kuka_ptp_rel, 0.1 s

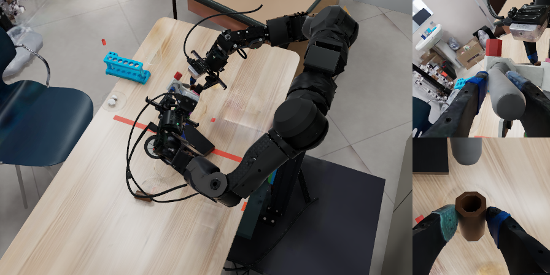R joints 36 41 -51 77 30 31 -36, 368 -116 135, 41 40 -82, 87 -44 22, 25. L joints -47 -44 66 74 -10 -23 -38, 362 31 283, 33 -94 -8, -78 -22 -59, 15. Camera -20 739 1240, 21 -52 -83, -93 -38 0

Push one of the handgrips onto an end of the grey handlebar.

R: PTP_REL {A1 0.78, A2 -0.44, A3 0.11, A4 1.17, A5 1.68, A6 -0.22, A7 -2.73}
R: GRIP(0.0)
L: GRIP(0.0)
